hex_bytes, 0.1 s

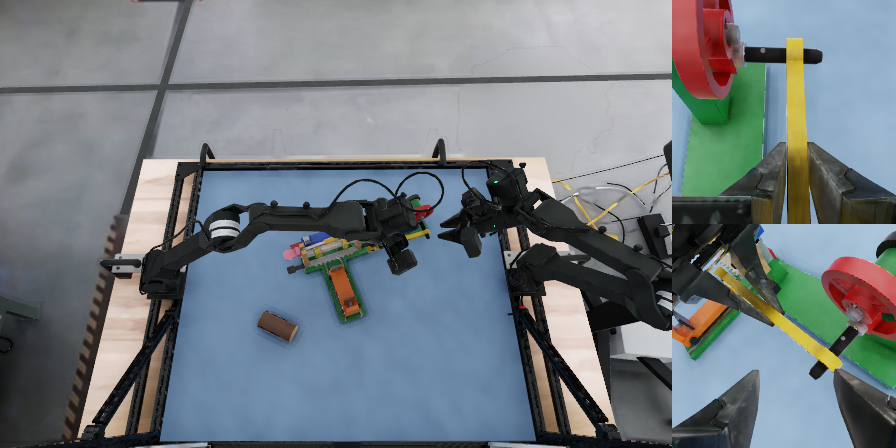R 253 896 397, -82 57 3, 33 42 84, 39. L 157 936 391, 56 80 21, 35 0 -94, 10. Camera 1031, -1 91 42, 100 1 0

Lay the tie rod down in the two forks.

8008008008008008007FA7FE7F2802800800800F02
